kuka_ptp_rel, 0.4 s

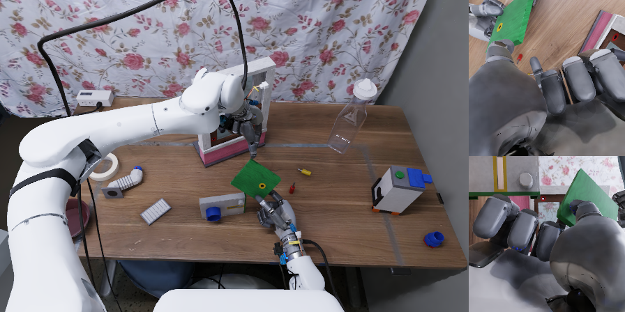R joints -80 -22 -22 -99 33 28 3, 440 -65 158, 37 83 43, -86 13 50, 6, tips -32 -159 228, -31 -172 229, -13 -144 135, 8 -147 132, 29 -154 129. L joints -33 31 84 -109 -1 50 -57, 506 -42 286, -42 6 -91, 90 -9 -42, 33, tips -60 145 225, -61 186 226, -25 147 126, -5 153 128, 13 161 121. Camera -9 17 968, 59 -1 -81, 1 -100 2

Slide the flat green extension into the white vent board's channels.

R: GRIP(0.0)
L: PTP_REL {A1 1.90, A2 1.16, A3 0.50, A4 -3.23, A5 0.55, A6 2.08, A7 1.95}
L: GRIP(36.0)
